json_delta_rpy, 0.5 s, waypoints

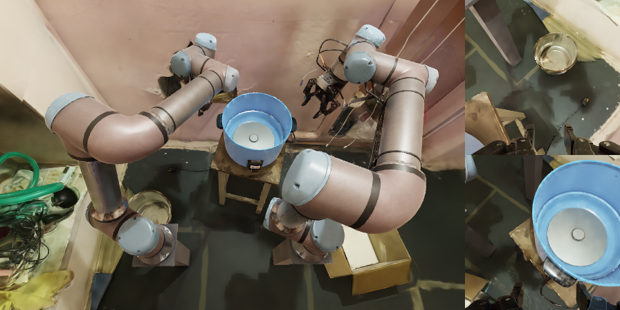R 437 -298 307, -12 31 -94, 84 54 7, 61. L 532 148 184, -25 19 -95, 73 68 -6, 36. Camera -141 18 1049, 46 -2 -89, -2 -100 1

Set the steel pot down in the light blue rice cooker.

{"right": {"position": {"x": 95.7, "y": -114.1, "z": 38.2}, "rotation": {"roll": 27.2, "pitch": 20.2, "yaw": -11.1}, "grip": 0.98}, "left": {"position": {"x": -31.0, "y": 146.0, "z": -124.4}, "rotation": {"roll": -6.6, "pitch": 0.3, "yaw": -7.4}, "grip": 0.46}}
